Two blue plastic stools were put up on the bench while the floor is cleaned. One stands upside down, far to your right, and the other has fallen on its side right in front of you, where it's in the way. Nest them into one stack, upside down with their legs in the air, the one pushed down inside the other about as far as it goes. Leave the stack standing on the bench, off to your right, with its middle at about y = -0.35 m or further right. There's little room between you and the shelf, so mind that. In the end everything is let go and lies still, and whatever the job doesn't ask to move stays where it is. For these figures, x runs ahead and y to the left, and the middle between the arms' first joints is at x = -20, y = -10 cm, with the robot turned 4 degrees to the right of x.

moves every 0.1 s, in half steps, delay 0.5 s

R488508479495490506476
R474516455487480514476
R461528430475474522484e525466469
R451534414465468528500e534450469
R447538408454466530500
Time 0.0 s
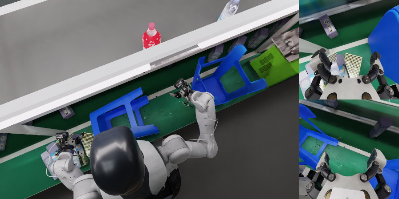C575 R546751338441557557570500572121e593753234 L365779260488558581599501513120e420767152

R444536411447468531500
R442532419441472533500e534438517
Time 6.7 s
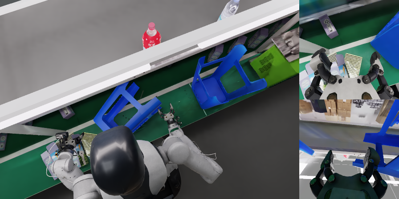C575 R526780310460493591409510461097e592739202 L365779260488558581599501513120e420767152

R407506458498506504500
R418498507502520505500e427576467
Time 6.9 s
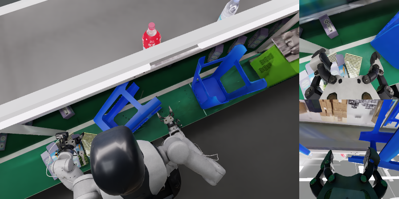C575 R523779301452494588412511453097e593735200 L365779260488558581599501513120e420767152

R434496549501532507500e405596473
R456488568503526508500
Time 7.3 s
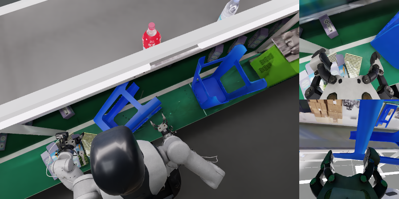C575 R507781289451496587413512452097e588739196 L365779260488558581599501513120e420767152

R487492538504508502500
R494496524
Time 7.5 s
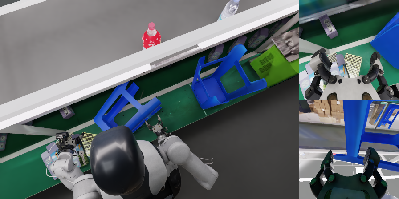C575 R500782294462495592408512462097e581747194 L365779260488558581599501513120e420767152

R495498515
R497498507
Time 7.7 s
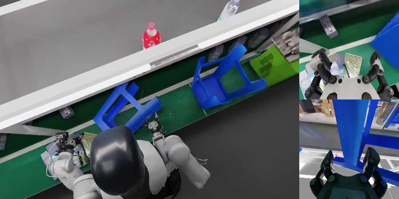C575 R497781301467495594406510468097e574754194 L365779260488558581599501513120e420767152

hold
hold
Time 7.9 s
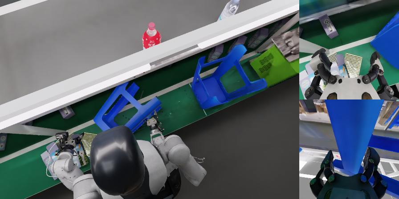C575 R496780305470493595405510471097e572758196 L365779260488558581599501513120e420767152

hold
R500500500499500502460
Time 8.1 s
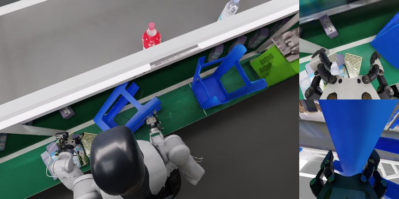C575 R496780306471493595405510471097e571759196 L365779260488558581599501513120e420767152

R500500500499500502460
R500500500500500500460
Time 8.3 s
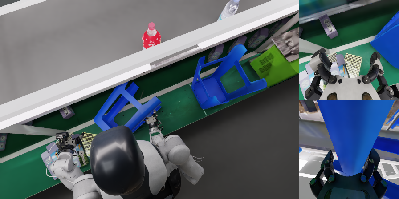C575 R496780306471493595405510471097e570759197 L365779260488558581599501513120e420767152

R500498500500500500460
R500500500500502500460
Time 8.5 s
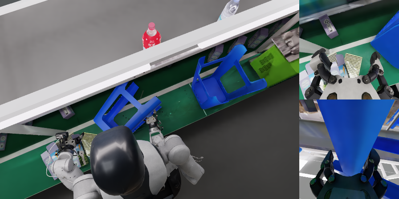C575 R496780306471493595405510471097e570759197 L365779260488558581599501513120e420767152

R500500500500500500460
R498500499500500500460
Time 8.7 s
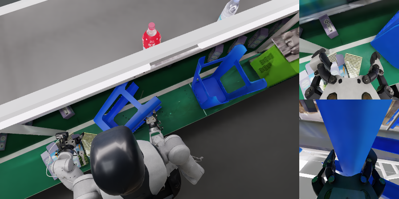C575 R495780306471493595405509471065e570759197 L365779260488558581599501513120e420767152

R498500499500500500460
R500488500
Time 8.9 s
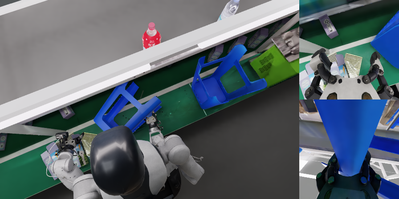C575 R496780307471493595405510472042e570759197 L365779260488558581599501513120e420767152

R502474501
R490464526502486505490
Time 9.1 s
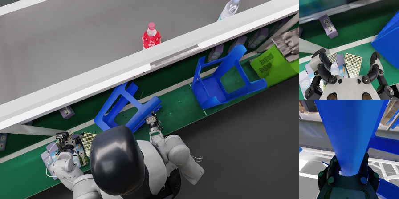C575 R496780307471493596405510472041e570759197 L365779260488558581599501513120e420767152

R478458554505474509490
R469460574508468510490
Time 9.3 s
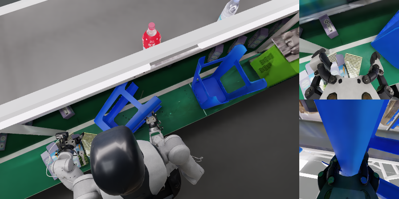C575 R496780307471493596405510472041e570759197 L365779260488558581599501513120e420767152

R467472579508466510490
R467480584508466510490
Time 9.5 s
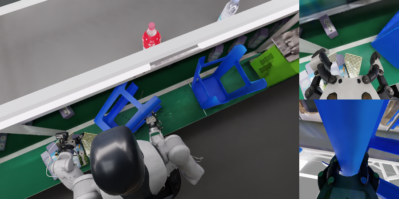C575 R496779307471495596405510472041e571759197 L365779260488558581599501513120e420767152

R465484583508466510490
R466480586508466512490
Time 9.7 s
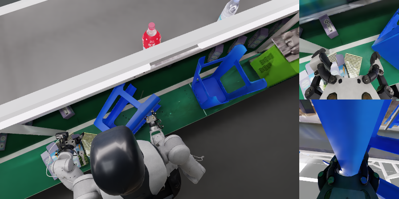C575 R493777311462494592408507462041e574760202 L365779260488558581599501513120e420767152

R466480586508466512490
R468480586508466512490
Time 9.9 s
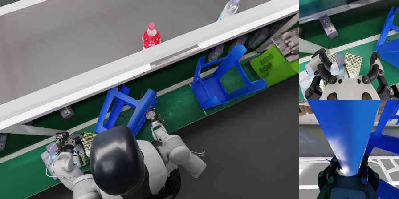C575 R489776318450492586413504450040e576763210 L365779260488558581599501513120e420767152

R465484587508466512490
R472482571506474511490e462514590
